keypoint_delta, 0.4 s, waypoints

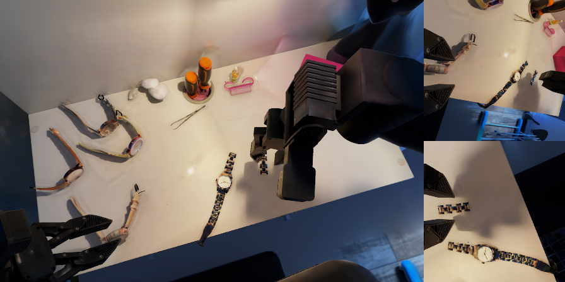R 115 653 201, -10 100 -1, -99 -10 14, 32. L -186 624 44, 65 69 31, 52 -10 -85, 34. Camera 698, 0 94 34, 100 0 0

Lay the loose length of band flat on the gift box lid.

R486505489518496512526506499 L500500500498500504503499497
